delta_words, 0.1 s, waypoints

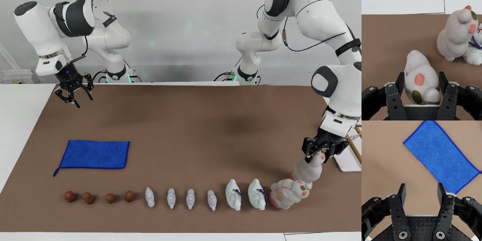R -375 614 544, 19 97 -17, -70 1 -71, 54. L 498 668 324, -1 95 -32, -100 -2 -1, 58. Camera 875, 1 80 60, 100 -2 0

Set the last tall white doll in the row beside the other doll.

R right 0 tipaway 0 open 1 L right 12 down 9 near 49 tipaway 1 cw 4 tipright 1 close 41
